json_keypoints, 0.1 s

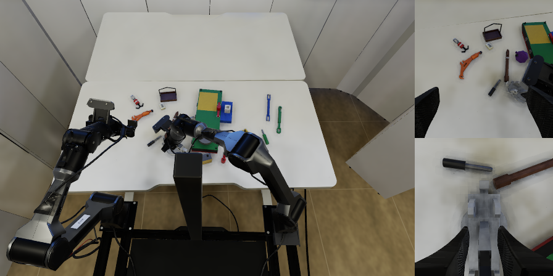R 290 128 66, 19 26 -95, 81 -59 0, 31. L 245 280 283, 72 -9 -68, -12 -99 0, 99. Camera -198 -17 968, 50 0 -87, 3 -100 2
{"right": {"points": [268.0, 97.0, 180.0, 269.9, 143.3, 66.5, 311.0, 113.5, 66.3]}, "left": {"points": [158.4, 291.2, 364.9, 237.8, 220.9, 283.2, 252.6, 339.0, 282.6]}}

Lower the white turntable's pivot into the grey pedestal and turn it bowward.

{"right": {"points": [270.0, 96.3, 170.1, 271.5, 142.0, 56.4, 311.8, 112.8, 56.1]}, "left": {"points": [158.4, 291.3, 364.9, 237.9, 221.0, 283.2, 252.6, 339.3, 282.6]}}
